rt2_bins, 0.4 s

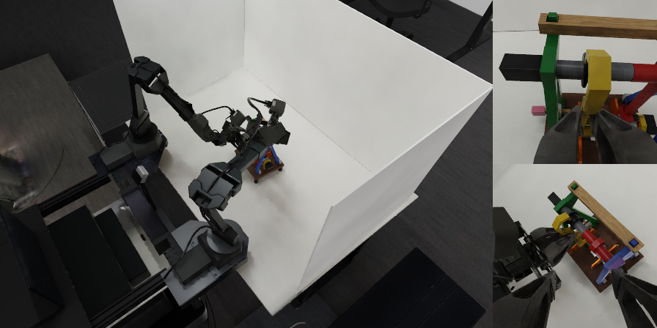R 320 -94 296, 26 59 -76, 67 -68 -30, 54. L 343 9 172, 86 -11 -50, -12 -99 0, 7. Camera -222 -696 1231, 36 46 -81, 79 -61 0

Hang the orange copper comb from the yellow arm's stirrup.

0 128 128 128 128 128 129 45 128 128 128 128 128 128 255
